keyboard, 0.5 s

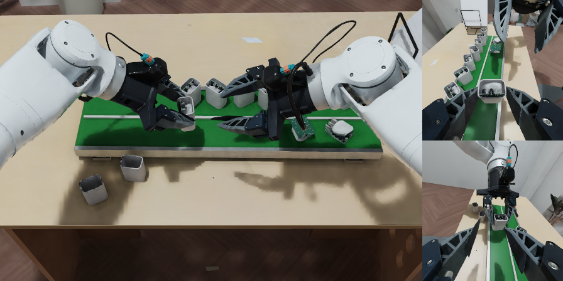R 5 679 536, -88 46 13, 6 -16 99, 47. L -66 737 574, 71 69 11, 14 1 -99, 42. Camera 869, -2 82 57, 100 2 0

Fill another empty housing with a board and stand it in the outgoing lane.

R> d21 f4 w3 i11 l7 z3 L> a22 f16 w42 q12 x42
